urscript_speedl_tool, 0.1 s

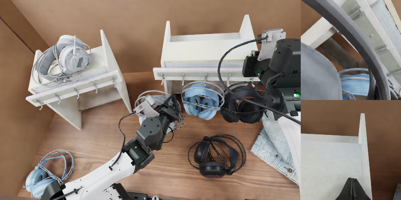R 265 434 429, 6 32 94, 100 -1 -6, 0. L -20 541 355, 34 6 94, 58 -79 -17, 42. Camera 859, -14 82 55, 99 17 0

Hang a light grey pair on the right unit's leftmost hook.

speedl(in_tool([0.000, 0.000, 0.000, 0.00, 0.00, 0.00]), a=5) # right
rq_move(255) # right
speedl(in_tool([0.031, -0.017, 0.070, 0.03, -0.07, -0.22]), a=5) # left
rq_move(255) # left
